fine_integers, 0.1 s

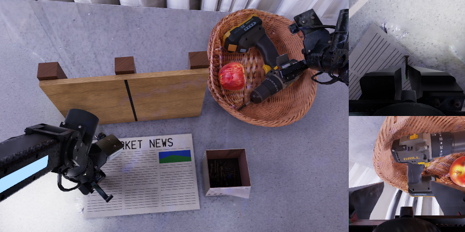R 570 -313 128, 63 9 -77, -36 91 -19, 83. L 292 187 16, -2 0 -100, 70 71 -2, 5. Camera 143 0 709, 42 -1 -91, -1 -100 1
56983,-31308,12791,-5322,23910,-711,8312,29179,18707,1602,-11809,-28930,150,489

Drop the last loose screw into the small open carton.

56970,-31291,12795,-5328,23928,-698,8380,29274,18397,2292,-11791,-28891,-14,0
